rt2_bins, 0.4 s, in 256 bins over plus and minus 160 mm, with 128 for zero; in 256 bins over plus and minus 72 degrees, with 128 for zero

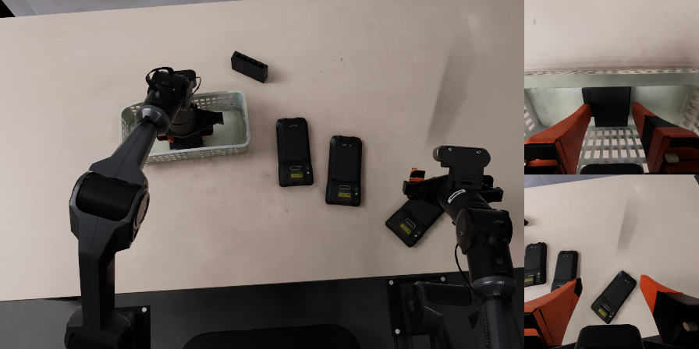R 220 -335 165, 55 -10 -83, -18 -98 0, 90. L 401 138 27, 0 0 -100, 1 -100 0, 63. Camera 2 17 1105, 26 -3 -96, -10 -99 0

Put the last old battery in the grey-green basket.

0 128 128 128 128 128 128 24 128 130 172 126 123 129 84
